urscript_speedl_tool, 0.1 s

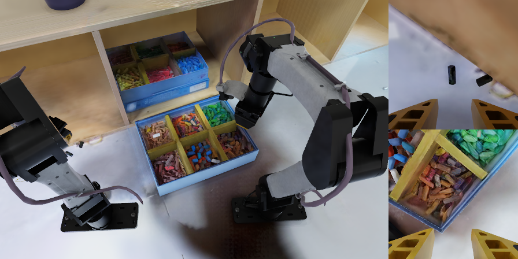R 154 555 431, -7 100 5, 50 -1 86, 34. L -396 647 393, 5 99 12, 47 -13 87, 29. Camera 710, 1 82 58, 100 -1 0

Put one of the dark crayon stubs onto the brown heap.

speedl(in_tool([-0.103, 0.133, -0.090, -0.18, 0.10, 1.47]), a=5) # right
rq_move(164) # right
speedl(in_tool([0.003, -0.003, 0.020, 0.02, 0.00, 0.03]), a=5) # left
rq_move(177) # left
